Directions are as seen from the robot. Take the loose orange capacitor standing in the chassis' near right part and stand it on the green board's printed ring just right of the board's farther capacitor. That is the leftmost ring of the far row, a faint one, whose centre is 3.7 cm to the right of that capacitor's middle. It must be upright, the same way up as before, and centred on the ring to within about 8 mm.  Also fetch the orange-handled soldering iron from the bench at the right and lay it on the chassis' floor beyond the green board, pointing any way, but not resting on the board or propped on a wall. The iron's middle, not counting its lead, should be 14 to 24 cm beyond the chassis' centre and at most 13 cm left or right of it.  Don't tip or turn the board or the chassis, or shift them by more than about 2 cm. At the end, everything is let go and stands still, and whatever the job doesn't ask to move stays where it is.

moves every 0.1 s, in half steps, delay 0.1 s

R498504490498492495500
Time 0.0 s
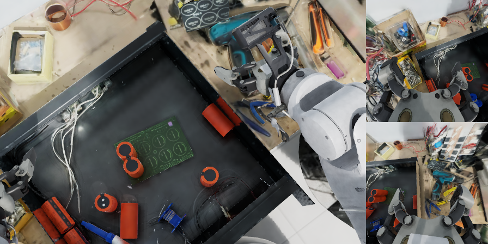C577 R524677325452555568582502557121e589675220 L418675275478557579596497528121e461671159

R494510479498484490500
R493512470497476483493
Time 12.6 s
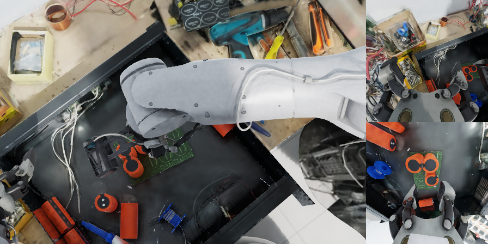C577 R483703288488599494458501591054e568626288 L418675275478557579596497528121e461671159

R572476526501508503500
R574494521501508503500e575476506
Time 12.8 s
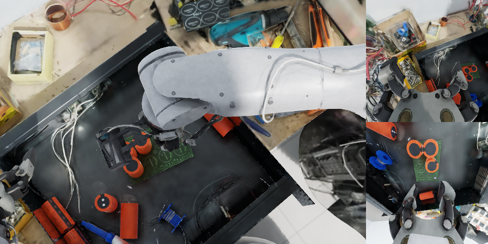C577 R488701290487599494459500591054e574624289 L418675275478557579596497528121e461671159

R552494517e551474505
R555494516502504501500
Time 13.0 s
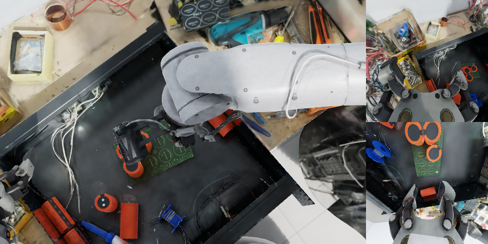C577 R495701292486599495461499592054e580622289 L418675275478557579596497528121e461671159

R563494517
R574496521502506501500
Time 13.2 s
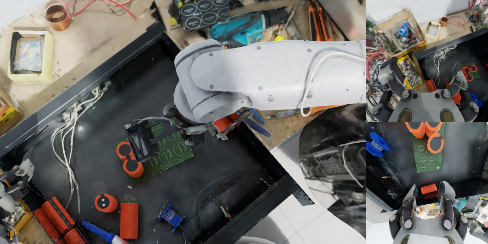C577 R502700293485599495462499592054e587620289 L418675275478557579596497528121e461671159

R553496515502506501500
R553496515502506501500
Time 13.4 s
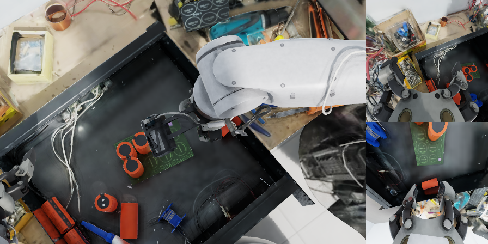C577 R507700294485599496463498593054e592620288 L418675275478557579596497528121e461671159

R562496515501506503500
R575496519501506503500
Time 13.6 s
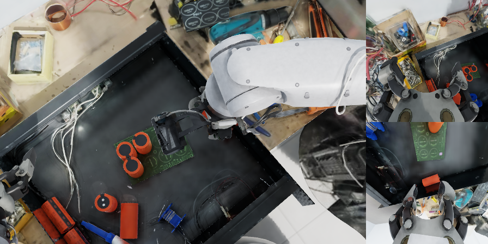C577 R511700295484599496465498594054e597619287 L418675275478557579596497528121e461671159

R553496515
R553496515502506501506
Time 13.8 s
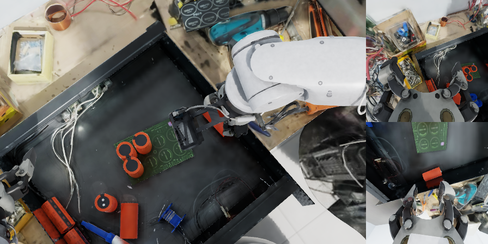C577 R518700297484599497466497594054e603618285 L418675275478557579596497528121e461671159

R562494515501506503506
R575496519502508501500
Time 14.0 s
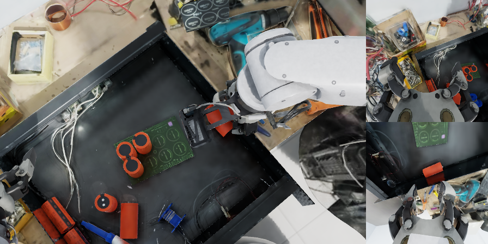C577 R523700298483598497467497594057e608617283 L418675275478557579596497528121e461671159

R553496515
R552498512501504503500
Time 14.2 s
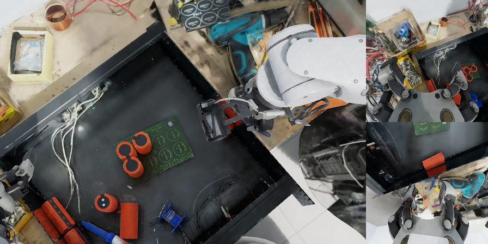C577 R530699300483598498470496595059e614616280 L418675275478557579596497528121e461671159

R562496515501504503500
R580500519500508500500
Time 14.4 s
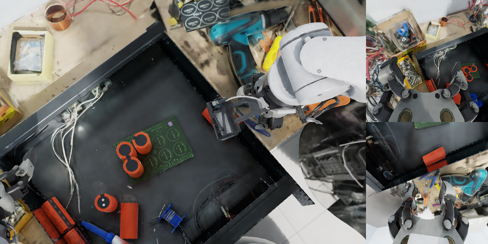C577 R535699301482598499470496595059e618615277 L418675275478557579596497528121e461671159

R555500511500506500500
R553504510502506501500
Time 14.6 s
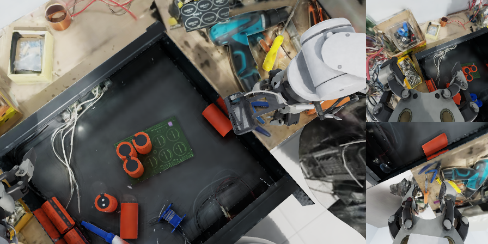C577 R542699302482598499472496596059e623614274 L418675275478557579596497528121e461671159

R559508511501504503500
R577514515499508502500
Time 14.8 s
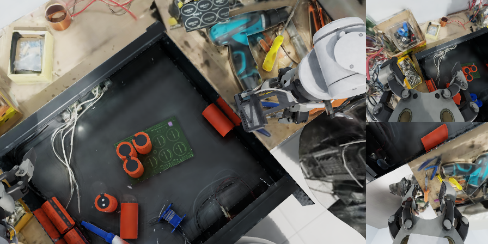C577 R546700303481598500473495596059e626613271 L418675275478557579596497528121e461671159

R555510511500506500500
R555516511500506500500
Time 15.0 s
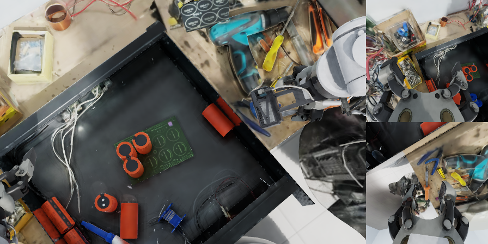C577 R553701305480598500475495597059e629612267 L418675275478557579596497528121e461671159

R558522513501504503500
R577528515500508500500
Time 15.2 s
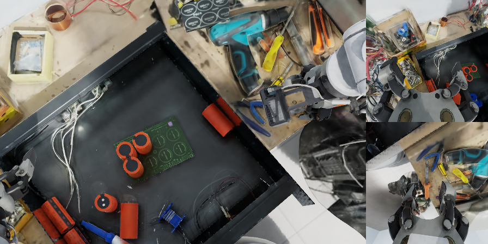C577 R557703306479598501475494597059e632612265 L418675275478557579596497528121e461671159

R554518508500506500500
R547522509
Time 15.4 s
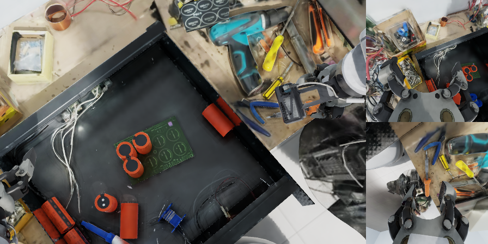C577 R564705307479598501477494597059e634611262 L418675275478557579596497528121e461671159

R542526509500504500500
R547528508498506499500
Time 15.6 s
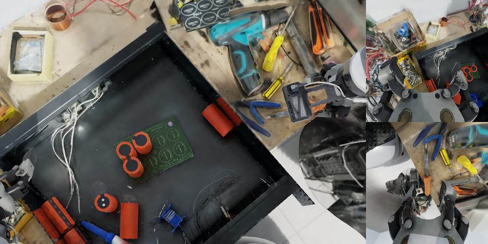C577 R568707308479598502478493597059e635611261 L418675275478557579596497528121e461671159

R538522505
R532516507
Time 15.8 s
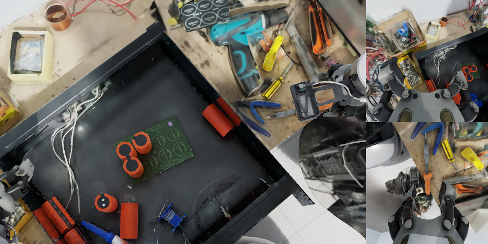C577 R572710309478598502479494598059e635611260 L418675275478557579596497528121e461671159

R521510503500502500500
R516508503
